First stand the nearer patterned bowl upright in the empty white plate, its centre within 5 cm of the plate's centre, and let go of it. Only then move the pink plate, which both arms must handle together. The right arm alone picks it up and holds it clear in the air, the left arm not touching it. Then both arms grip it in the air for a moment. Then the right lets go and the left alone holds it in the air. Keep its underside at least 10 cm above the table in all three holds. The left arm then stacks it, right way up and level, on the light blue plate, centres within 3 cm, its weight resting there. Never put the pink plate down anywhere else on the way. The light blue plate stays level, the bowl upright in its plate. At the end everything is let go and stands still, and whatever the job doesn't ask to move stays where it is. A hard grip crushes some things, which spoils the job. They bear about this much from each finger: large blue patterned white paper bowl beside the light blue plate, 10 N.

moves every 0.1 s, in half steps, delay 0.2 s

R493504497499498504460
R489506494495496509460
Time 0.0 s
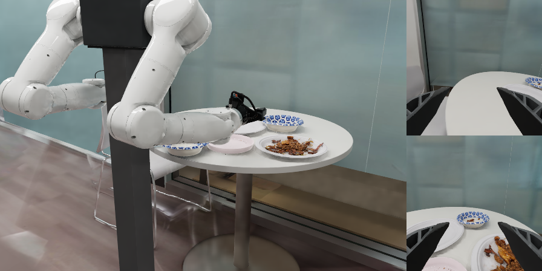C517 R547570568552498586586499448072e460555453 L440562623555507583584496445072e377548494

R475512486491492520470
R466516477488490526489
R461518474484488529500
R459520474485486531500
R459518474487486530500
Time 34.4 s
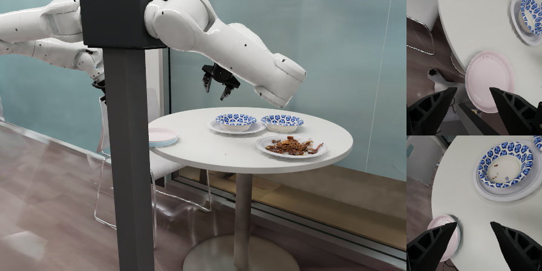C517 R510564588477579556587543475049e549533478 L428585599549586515583459463049e332506545

hold
hold
hold
hold
hold
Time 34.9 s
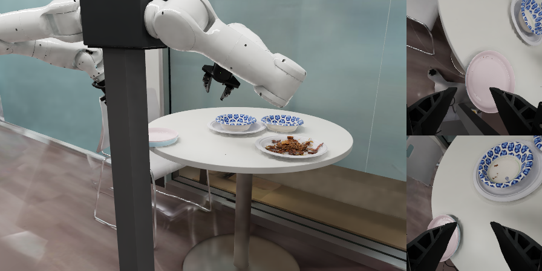C517 R510564588477579556587543475049e549533478 L427585599549586515584459463049e332506545

done
